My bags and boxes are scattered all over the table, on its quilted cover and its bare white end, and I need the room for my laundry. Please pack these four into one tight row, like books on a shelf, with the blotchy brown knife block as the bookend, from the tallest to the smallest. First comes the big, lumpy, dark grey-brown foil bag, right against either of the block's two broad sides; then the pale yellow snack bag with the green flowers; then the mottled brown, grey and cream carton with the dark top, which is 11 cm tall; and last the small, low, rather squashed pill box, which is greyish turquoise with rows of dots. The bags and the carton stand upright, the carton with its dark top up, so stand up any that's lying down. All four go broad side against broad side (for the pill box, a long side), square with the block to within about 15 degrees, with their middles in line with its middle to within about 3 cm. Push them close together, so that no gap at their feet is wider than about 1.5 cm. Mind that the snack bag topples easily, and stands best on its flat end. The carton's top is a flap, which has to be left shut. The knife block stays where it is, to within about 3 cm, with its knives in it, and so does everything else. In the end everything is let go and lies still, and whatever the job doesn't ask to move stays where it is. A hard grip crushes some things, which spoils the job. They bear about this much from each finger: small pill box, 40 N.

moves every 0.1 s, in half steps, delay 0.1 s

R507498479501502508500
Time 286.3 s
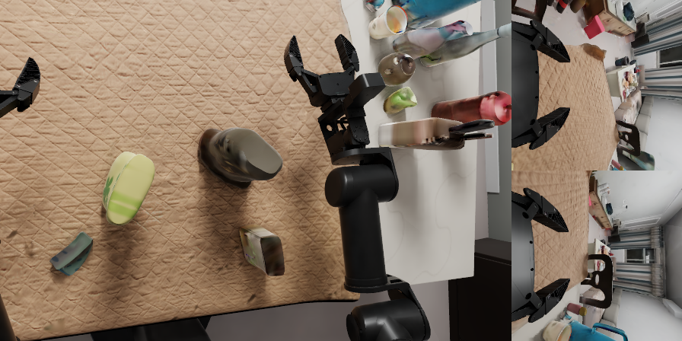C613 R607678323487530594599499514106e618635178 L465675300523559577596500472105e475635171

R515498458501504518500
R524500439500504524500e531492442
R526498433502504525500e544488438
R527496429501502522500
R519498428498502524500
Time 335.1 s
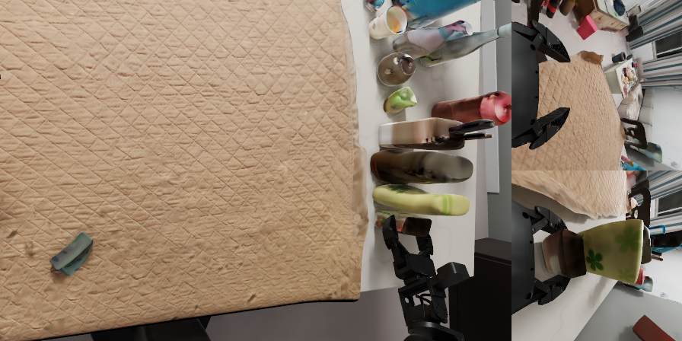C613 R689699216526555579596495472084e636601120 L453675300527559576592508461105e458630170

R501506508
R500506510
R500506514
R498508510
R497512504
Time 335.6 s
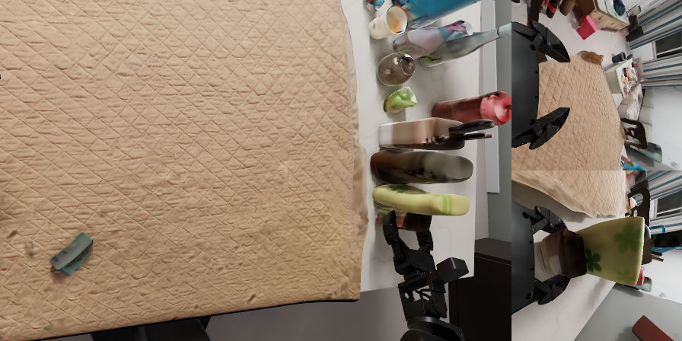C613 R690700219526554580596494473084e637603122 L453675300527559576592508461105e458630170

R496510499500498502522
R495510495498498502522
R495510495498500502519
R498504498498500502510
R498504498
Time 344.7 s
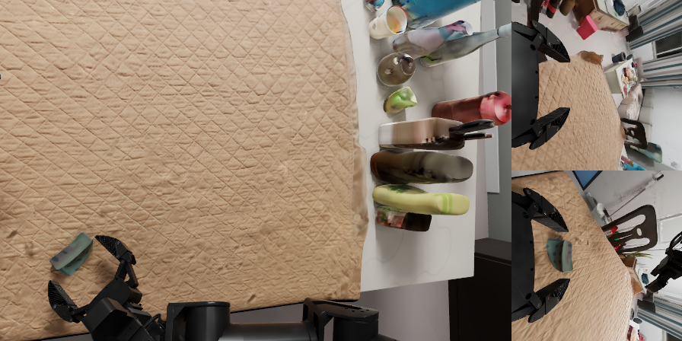C613 R487704210445561556571500570106e603637170 L453675300527559576592508461105e458630170

R492538511
R497524510500498500493
R499508508500498500493
R499500506500500500486
R499500504500500500486
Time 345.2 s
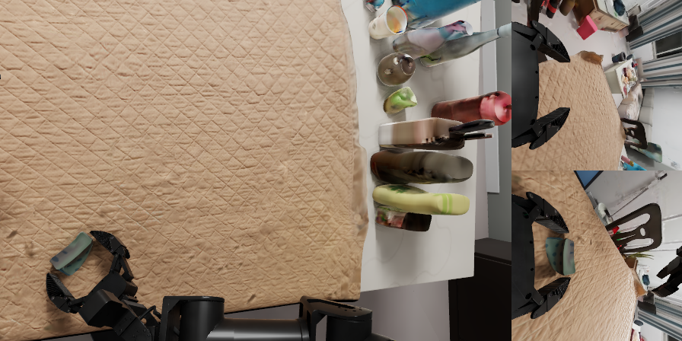C613 R485710211444561556571500571098e600637171 L453675300527559576592508461105e458630170

R499500504500500500486
R499500504500500500486
R500500502500500500486
R500500500500500500486
R502502500500500500486
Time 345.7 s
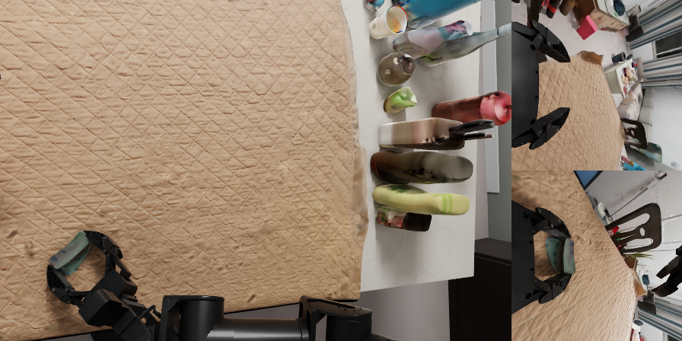C613 R485710211444561556571500571082e600637171 L453675300527559576592508461105e458630170

R502502500500500500493
R502500500500500500493
R502458500500500500493
R502416500
R493430503
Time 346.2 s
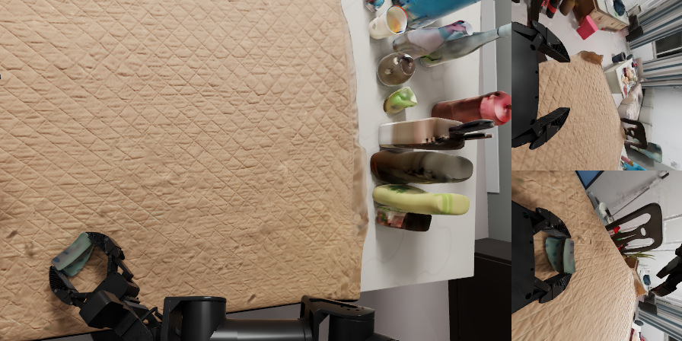C613 R486703211445562556571499571082e602637171 L453675300527559576592508461105e458630170

R493470503
hold
hold
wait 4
R526500502500504502490
R552498506499506504490
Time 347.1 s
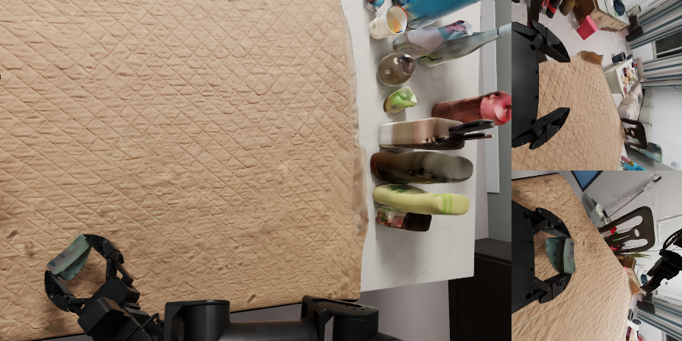C613 R486699212444561556571500570082e605637170 L453675300527559576592508461105e458630170

R570502503497506504490
R570498503497508506490
R571498501497508506490
R571496499495508505490
R573496499495508503490
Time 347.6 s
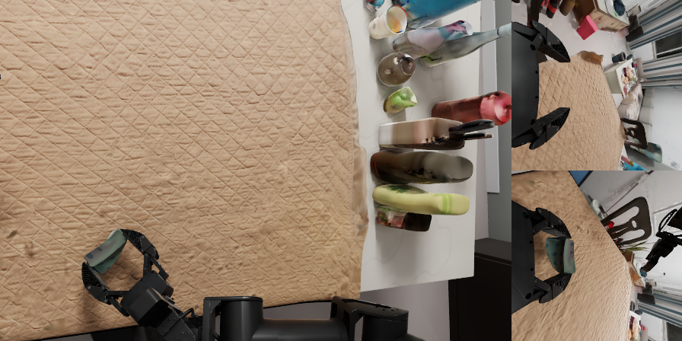C613 R505699213446560559576505565082e621634168 L453675300527559576592508461105e458630170

R569494498497508504490
R571494499497510504490
R573494497497510504490
R573494497497510504490
R574496495495510503490
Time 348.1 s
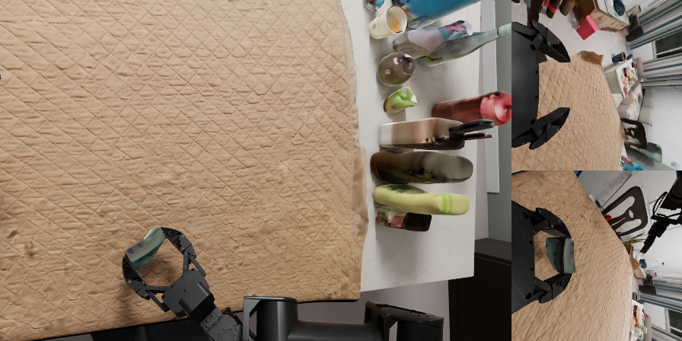C613 R523697214449559562581509558082e636628164 L453675300527559576592508461105e458630170

R572494495496510501490
R572494495498510502490e545468472
R570492494498512502490e543466470
R574494491496514501490
R572492491498514502490
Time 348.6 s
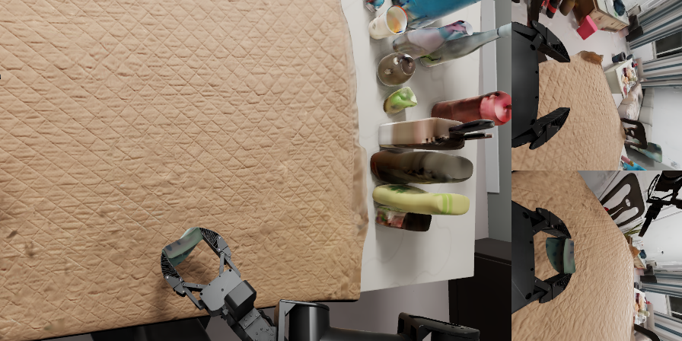C613 R541695213454560566586512549082e648620160 L453675300527559576592508461105e458630170

R573494489498512502490
R573494489496512499490
R572492491496514499490
R571490489498514500490
R571492485498514500490
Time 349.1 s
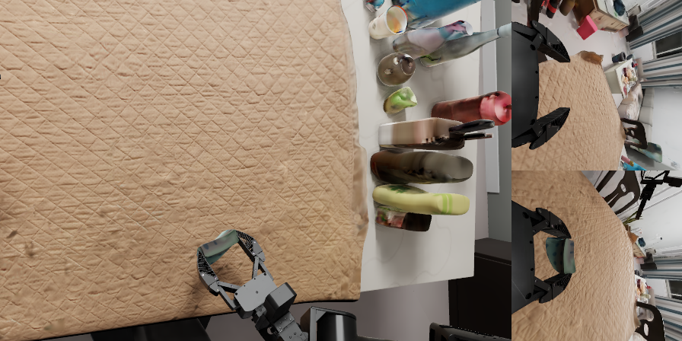C613 R560693212463560570592513538082e657611158 L453675300527559576592508461105e458630170

R571494485496514499490
R571492485496514499490
R571490485498514500490
R569492482498514498490
R572494481498514498490
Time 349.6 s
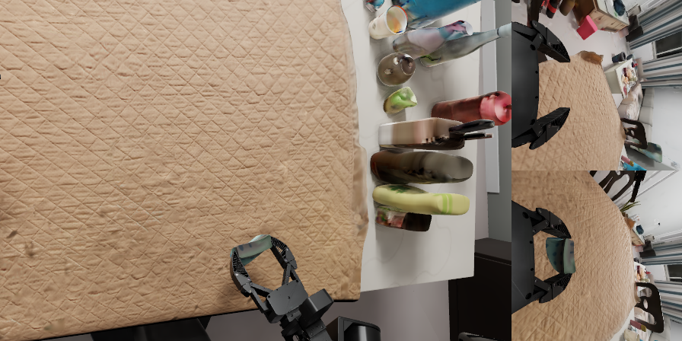C613 R578690209472562574596513525081e664602157 L453675300527559576592508461105e458630170

R572492481498514498490
R572494479496514497490
R570494478498512498490
R572492479499512496490
R570494480499512496490
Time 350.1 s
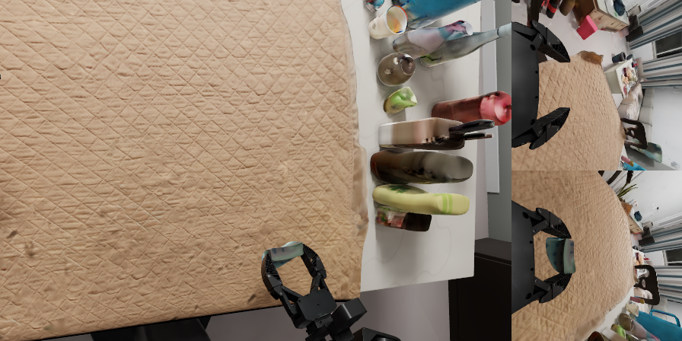C613 R596687205483563576599511512081e669594157 L453675300527559576592508461105e458630170

R570492480498510498490e513470494
R572494479499510496490e511470494
R572496479499510496490
R570496480500510498490
R574496481501510496490
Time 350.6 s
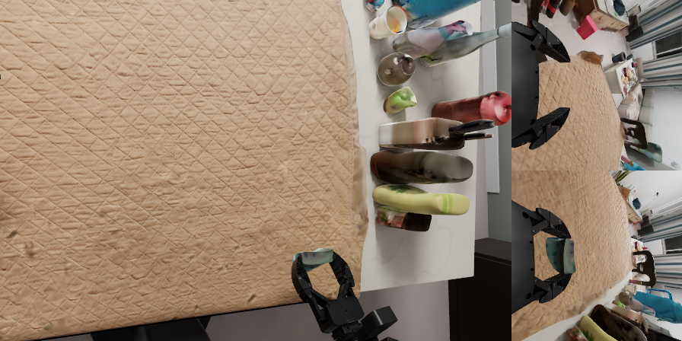C613 R614685202492562578599510502081e672587157 L453675300527559576592508461105e458630170

R572498481499510496490
R571498483499508496490
R571498483499506496490
R573502483499506496490
R571502485501506496490
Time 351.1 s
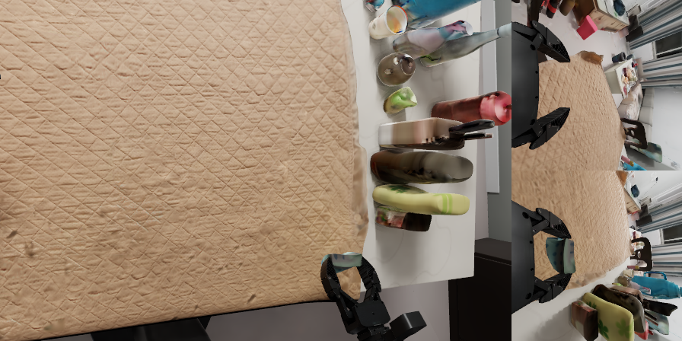C613 R631684199500562578600507495081e674583158 L453675300527559576592508461105e458630170

R571502487
R571504487498504498490
R573506487
R571506489499502496490
R572506491
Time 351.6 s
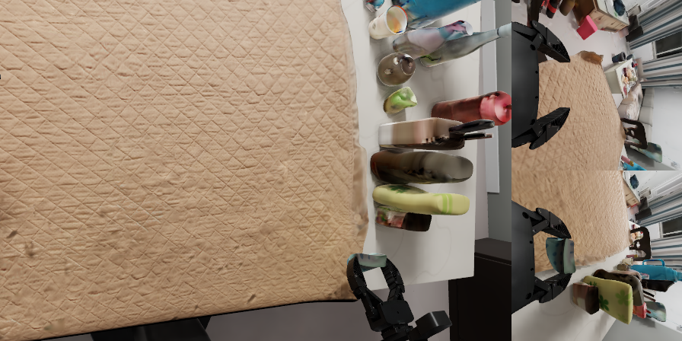C613 R649685197505562578599505490081e675581159 L453675300527559576592508461105e458630170

R570508492500502498490
R572510493501502496490
R570512494
R567512496
R567512498498500498490
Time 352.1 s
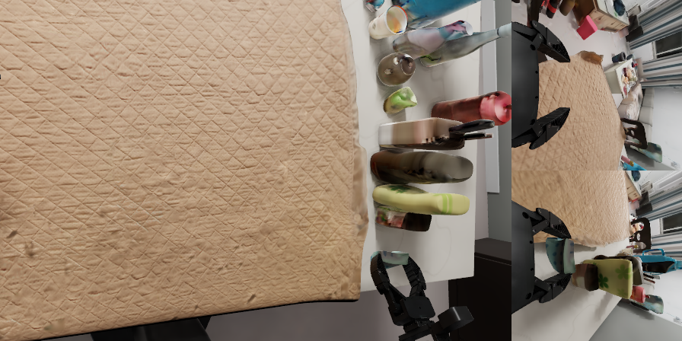C613 R668687196508562578599503488081e675580159 L453675300527559576592508461105e458630170

R567514500
R566514504501498496490
R557528509
R549542513e486524474
R527548520e482530473
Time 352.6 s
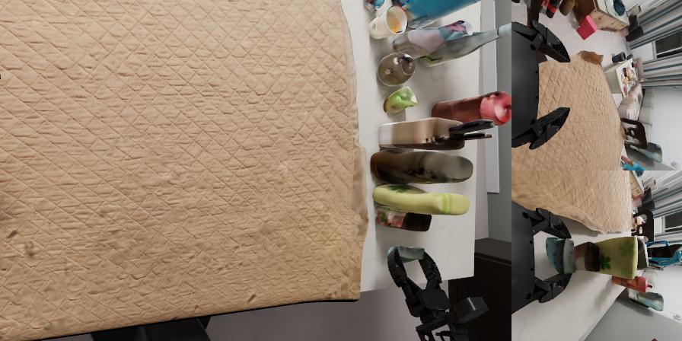C613 R684693197508562578599501489081e674583158 L453675300527559576592508461105e458630170

R518544517
R506540513
R504522513
R502518510
R501520508
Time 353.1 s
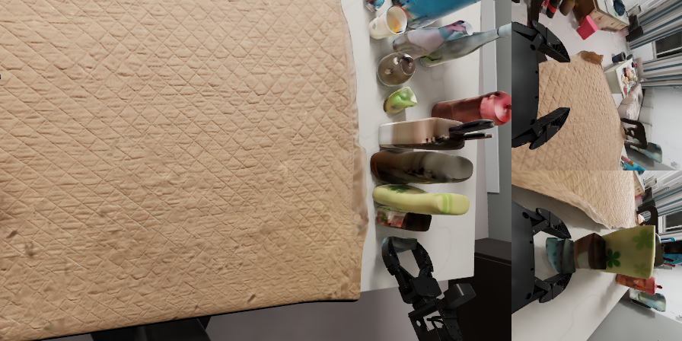C613 R688702201509562578599500489081e671589154 L453675300527559576592508461105e458630170

R499520508
R501516508
R501516506
R501514506
R499514506
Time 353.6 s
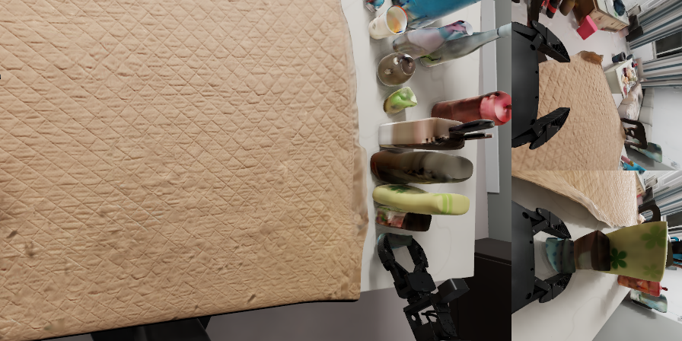C613 R688707202509562578599500488081e669593153 L453675300527559576592508461105e458630170

R499514506
R499510504
hold
hold
hold
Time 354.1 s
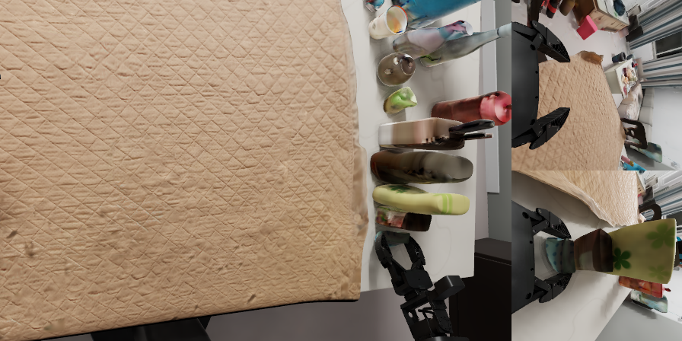C613 R688709203509562578599500489081e667595153 L453675300527559576592508461105e458630170

hold
R500512502498500500490
R501524506
R500516512
R502506514
R504500517
R502500516
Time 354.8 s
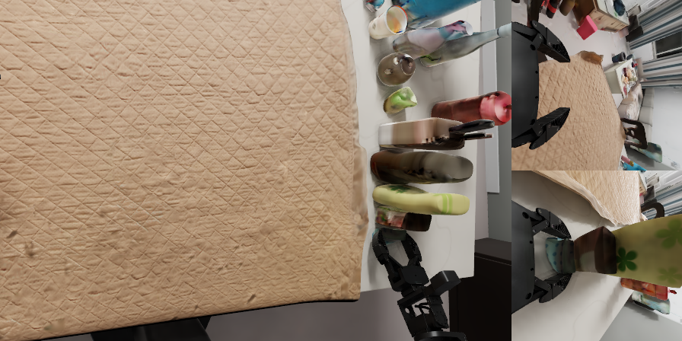C613 R688712205509563577599500489081e666597153 L453675300527559576592508461105e458630170

R500502512
R499504506
R500504502500500498525
R500504502498502498525
R498502500498500500520
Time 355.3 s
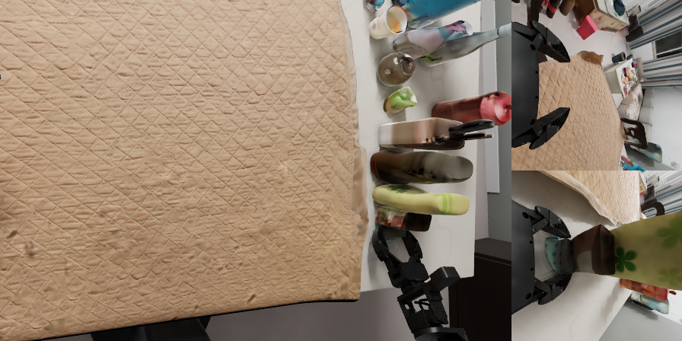C613 R688712207510562577599499488090e667597154 L453675300527559576592508461105e458630170

R498500500500498502510
hold
hold
hold
hold
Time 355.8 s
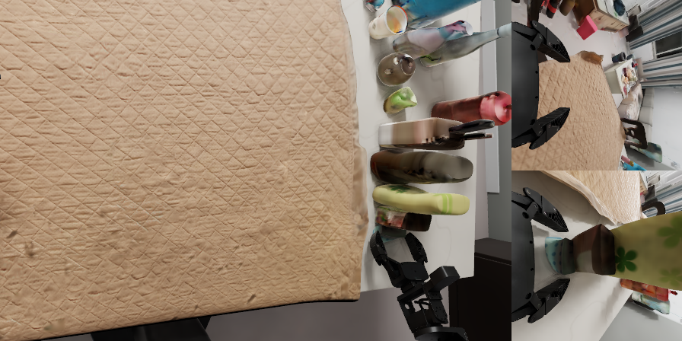C613 R688712207509563577599500488106e667597154 L453675300527559576592508461105e458630170

R496486483
R495472465
R494466448
R492464444
R492464444
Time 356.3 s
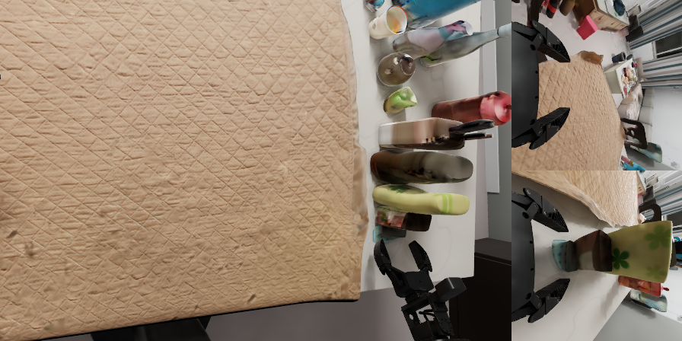C613 R687707201510562578599500488106e668593153 L453675300527559576592508461105e458630170

R492464444
R496480463
R498494484
hold
hold
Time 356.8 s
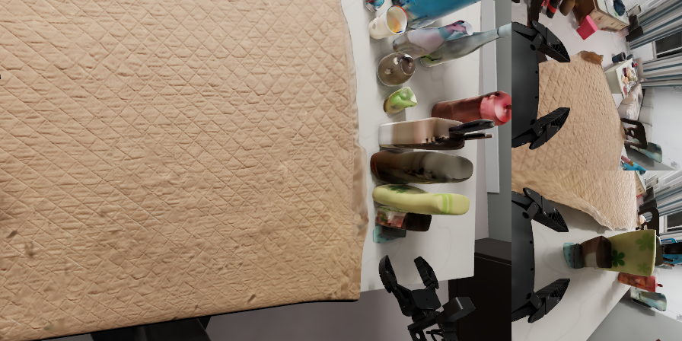C613 R686701193509563577599500488106e670589151 L453675300527559576592508461105e458630170

hold
hold
hold
hold
hold
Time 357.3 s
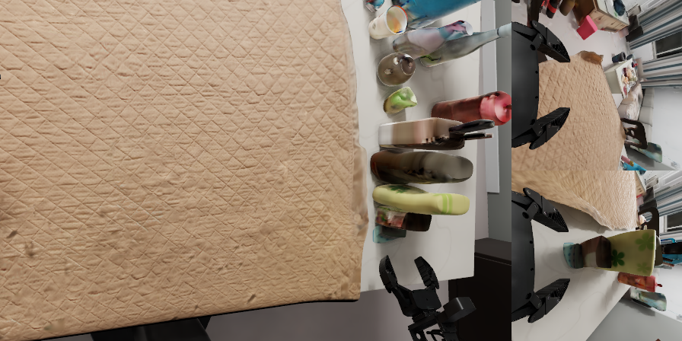C613 R686701193509563577599500488106e670589151 L453675300527559576592508461105e458630170

hold
hold
hold
hold
hold
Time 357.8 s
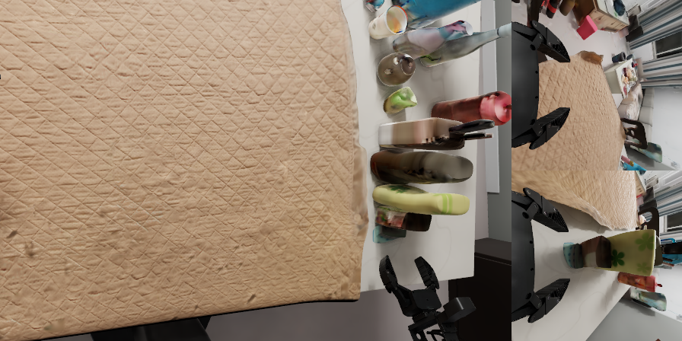C613 R686701193509563577599500488106e670589151 L453675300527559576592508461105e458630170

hold
hold
hold
hold
hold
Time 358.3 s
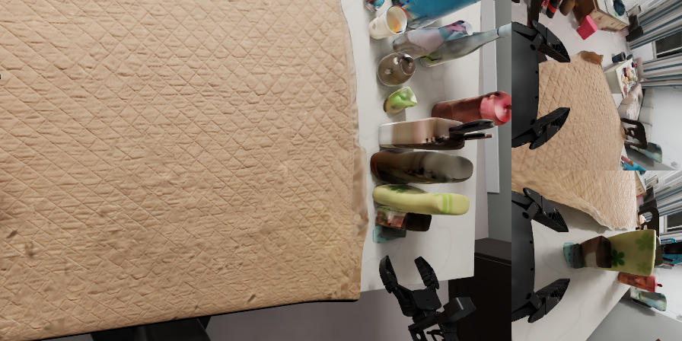C613 R686701193509563577599500488106e670589151 L453675300527559576592508461105e458630170

done
